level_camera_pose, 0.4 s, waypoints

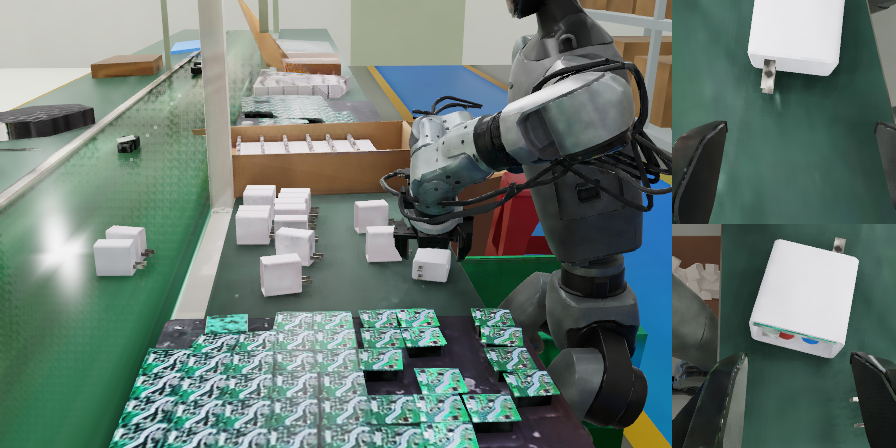R 141 356 978, -2 64 -77, -100 -2 1, 41. L 127 347 860, 10 80 59, 99 -2 -15, 62. Camera 404, 0 33 94, 100 0 0
R535589494498564423400498501041 L532587465510580559599498485062

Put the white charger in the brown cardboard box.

R536585494522581446407500462061 L527576446495572569600500507063
